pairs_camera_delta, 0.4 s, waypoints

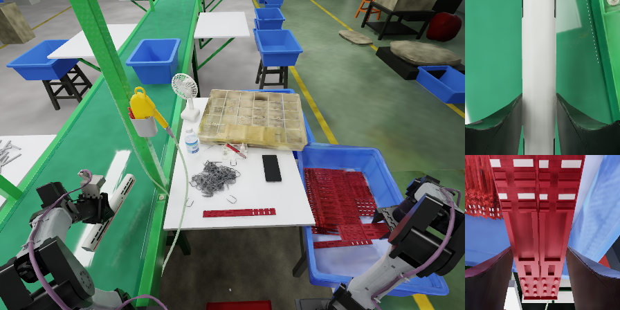R 533 269 784, 9 67 73, 5 73 -68, 56. L -456 209 794, 15 -1 99, 99 7 -15, 32. Camera 816, -1 -69 -73

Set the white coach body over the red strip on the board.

R: position x=+0 y=+0 z=+0 grip=-41 | L: position x=-2 y=-16 z=-9 rotation rx=+2.5 ry=-1.0 rz=+2.3 grip=-32
